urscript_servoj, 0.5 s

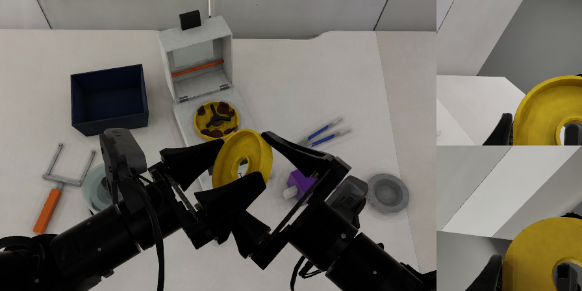R joints 68 71 -15 27 -60 117, 196 -25 305, 68 73 5, -51 53 -67, 85. L joints -57 74 -19 2 -56 -34, 198 -5 319, 53 -84 6, -72 -41 56, 85. Camera 3 7 713, 49 1 -87, 1 -100 0
servoj([1.1805, 1.2463, -0.2682, 0.4763, -1.0469, 2.0370]) # right
rq_move(37) # right
servoj([-0.9907, 1.2955, -0.3335, 0.0307, -0.9725, -0.5951]) # left
rq_move(37) # left

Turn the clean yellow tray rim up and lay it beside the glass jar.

servoj([1.1810, 1.2410, -0.2709, 0.4807, -1.0357, 2.0277]) # right
rq_move(1) # right
rq_move(52) # left
